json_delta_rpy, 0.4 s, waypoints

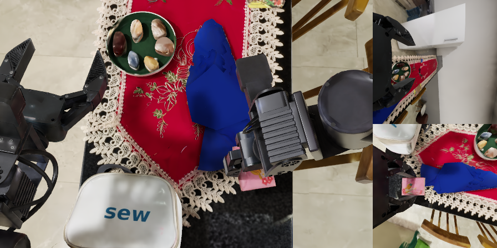R 330 -86 49, 0 0 -100, 22 -98 0, 61. L 482 220 218, 96 -16 -23, -17 -99 -1, 103. Camera 158 17 846, 30 3 -95, 3 -100 -2

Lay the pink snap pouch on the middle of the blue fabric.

{"right": {"position": {"x": 57.1, "y": 25.2, "z": -0.1}, "rotation": {"roll": 0.0, "pitch": 0.3, "yaw": -0.8}, "grip": 0.49}}
